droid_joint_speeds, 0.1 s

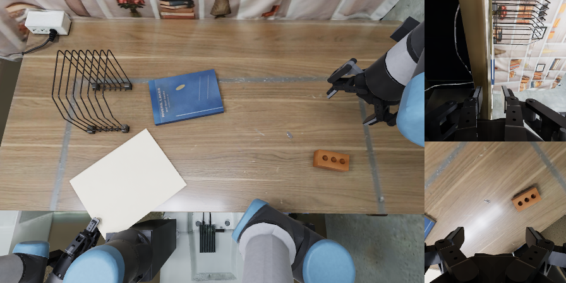R joints -213 -115 116 -90 -90 10, 333 -305 302, 0 0 -100, -69 -73 0, 85. L joints -94 -50 148 -98 -154 90, 95 352 5, 87 -49 0, 0 1 100, 28. Camera 147 -4 756, 26 -1 -97, -4 -100 0

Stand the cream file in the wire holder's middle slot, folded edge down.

[0.00, 0.00, 0.00, 0.00, 0.00, 0.00, 0.00, 0.01, -0.01, 0.00, 0.01, 0.01, 0.00, 0.71]
